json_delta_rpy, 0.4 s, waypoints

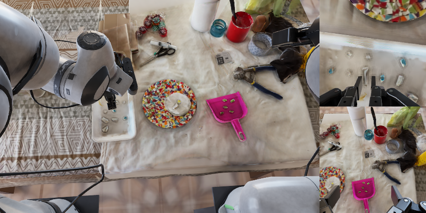R 350 -344 400, 48 2 -87, 1 -100 -1, 88. L 396 130 34, 1 1 -100, -98 -20 -1, 20. Camera -3 -2 863, 41 -5 -91, -6 -100 2

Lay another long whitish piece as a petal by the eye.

{"left": {"position": {"x": 4.4, "y": 0.1, "z": -13.3}, "rotation": {"roll": -0.5, "pitch": 0.3, "yaw": -0.5}, "grip": 0.23}}
